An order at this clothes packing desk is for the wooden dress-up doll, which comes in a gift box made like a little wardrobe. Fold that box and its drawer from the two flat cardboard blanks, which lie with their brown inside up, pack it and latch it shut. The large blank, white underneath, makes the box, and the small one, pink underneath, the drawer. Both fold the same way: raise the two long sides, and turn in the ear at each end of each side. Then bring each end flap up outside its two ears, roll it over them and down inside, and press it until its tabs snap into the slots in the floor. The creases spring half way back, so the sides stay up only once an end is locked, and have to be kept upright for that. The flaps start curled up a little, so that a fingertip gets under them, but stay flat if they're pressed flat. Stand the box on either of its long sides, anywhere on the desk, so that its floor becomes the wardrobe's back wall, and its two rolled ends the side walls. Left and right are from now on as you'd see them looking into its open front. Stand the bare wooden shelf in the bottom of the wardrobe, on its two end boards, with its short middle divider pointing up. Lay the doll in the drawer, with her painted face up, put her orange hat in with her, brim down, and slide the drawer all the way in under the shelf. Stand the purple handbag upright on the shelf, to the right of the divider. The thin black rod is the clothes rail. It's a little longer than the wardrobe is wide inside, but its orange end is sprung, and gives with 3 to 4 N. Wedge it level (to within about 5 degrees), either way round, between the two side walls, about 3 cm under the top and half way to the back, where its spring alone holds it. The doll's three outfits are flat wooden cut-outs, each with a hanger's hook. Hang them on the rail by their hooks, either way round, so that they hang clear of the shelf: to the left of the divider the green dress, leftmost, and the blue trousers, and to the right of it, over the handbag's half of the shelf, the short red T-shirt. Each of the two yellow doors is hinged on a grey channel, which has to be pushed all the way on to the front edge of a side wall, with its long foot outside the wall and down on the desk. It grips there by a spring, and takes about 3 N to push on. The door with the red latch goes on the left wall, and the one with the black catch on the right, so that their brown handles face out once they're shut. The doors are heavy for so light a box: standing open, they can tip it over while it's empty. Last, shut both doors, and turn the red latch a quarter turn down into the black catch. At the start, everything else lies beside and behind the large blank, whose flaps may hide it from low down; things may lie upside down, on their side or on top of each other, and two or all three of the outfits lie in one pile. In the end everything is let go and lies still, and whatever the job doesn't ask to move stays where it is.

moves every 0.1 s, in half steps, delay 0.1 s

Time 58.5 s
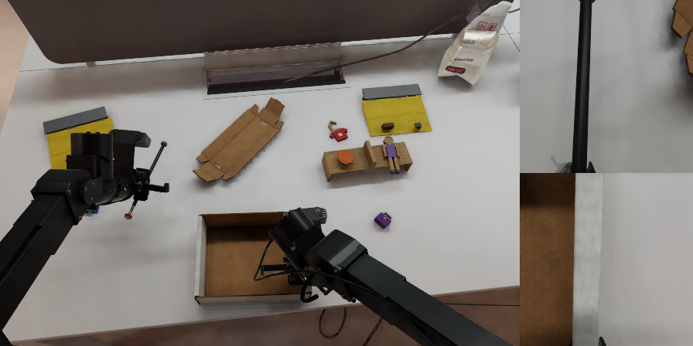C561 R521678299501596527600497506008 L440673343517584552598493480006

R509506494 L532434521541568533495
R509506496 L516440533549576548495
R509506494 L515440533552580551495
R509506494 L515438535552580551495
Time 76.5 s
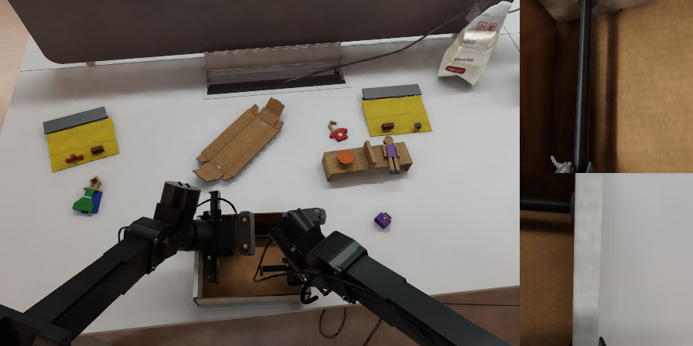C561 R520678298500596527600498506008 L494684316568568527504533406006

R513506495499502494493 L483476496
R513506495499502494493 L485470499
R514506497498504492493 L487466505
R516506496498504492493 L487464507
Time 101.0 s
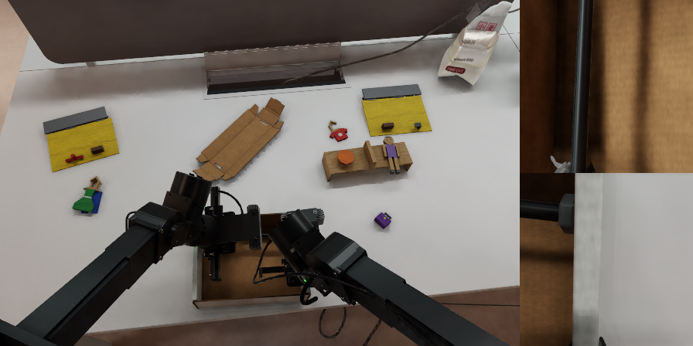C561 R520678298499596528600498508008 L491682316552581526506527404006

R516506496499504494493 L500498502500500500495
R514506497499504494493 L492498500
R514506497499504494493 L485500499
R514506497499504494493 L483500498
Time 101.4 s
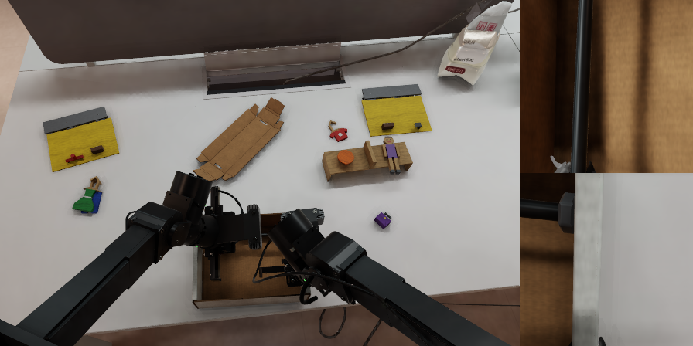C561 R520678298499596527600498508008 L491681316552581526506527404006

R514506497499504494493 L477500498
R514506497499504494493 L478506501498498509495
R514504497499504494493 L479512507499494515495
R516506496499504494493 L479516507499492519496
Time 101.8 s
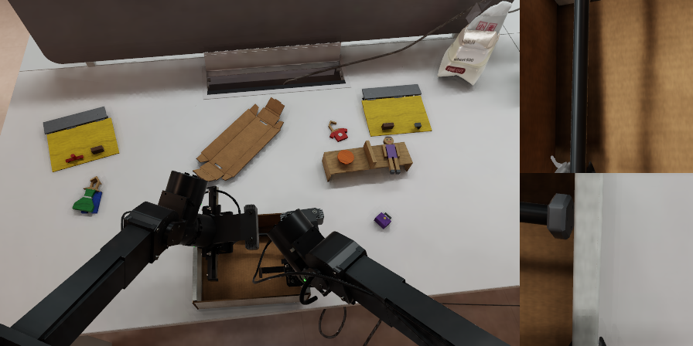C561 R520678298499596527600498509008 L491680316555580525505527404006

R516506496499504494493 L480522509499490521496
R514506497499504494493 L478522512499488521496
R514506497499504494493 L478522512499488521495
R516506496497504495493 L478518510499492515495
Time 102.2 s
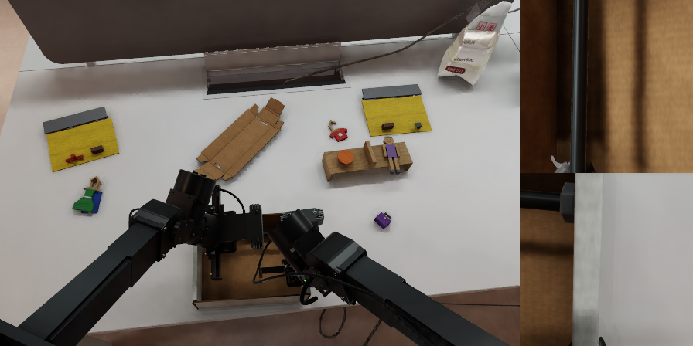C561 R520678298499596528600498509008 L490682316547584527506527404006

R516506496499504494493 L479514507500494510495
R516504496498504492493 L479512507500494510495
R516504496498504492493 L479514507500496510495
R516506496496504493493 L481512505500498506495
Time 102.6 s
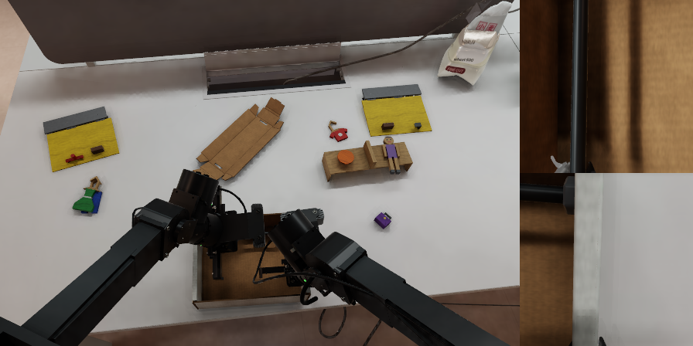C561 R520678298499596528600498509008 L490682317545585527506527404006

R516506496497504495493 L486506501500502502495
R516506496499504494493 L489502499500504498495
R516506496499504494493 L495500495499506496495
R516506496499504494493 L495502497
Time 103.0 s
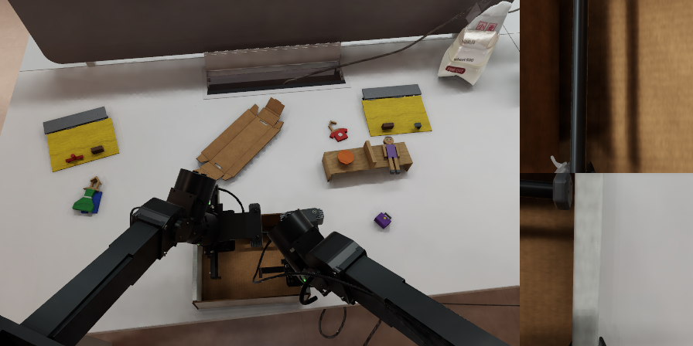C561 R520678298499596527600498509008 L489683317545585527506527404006

R516506496497504495493 L493502498
R516506496497504495493 L500502498
R516506496498504492493 L506502499
R516506496498504492493 L506502499
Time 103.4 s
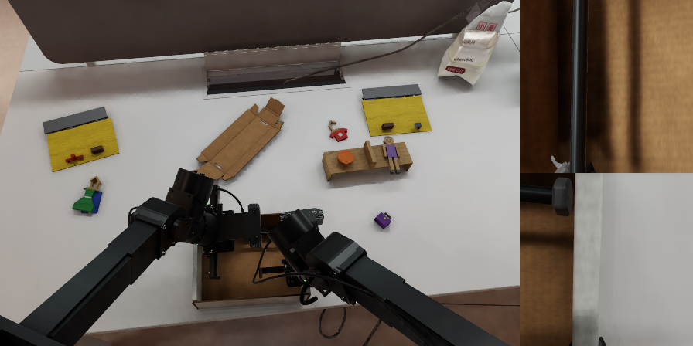C561 R520678298499596528600498509008 L489682317547584526505527404006

R516506496499504494493 L508502500
R516506496497504495493 L510502500
R516506496497504495493 L508502500
R516506496498504492493 L508502500
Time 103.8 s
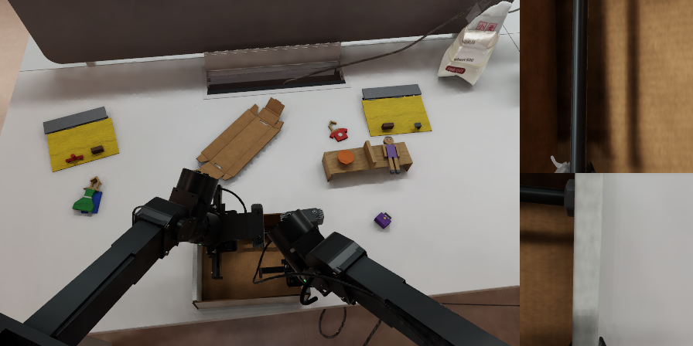C561 R520678298499596528600498509008 L490683317546585526504527404006

R516504496498504492493 L508500498
R516506496497504495493 L508500498500502498514
R516506496497504495493 L508500498500502498507
R516506496499504494493 L510500498
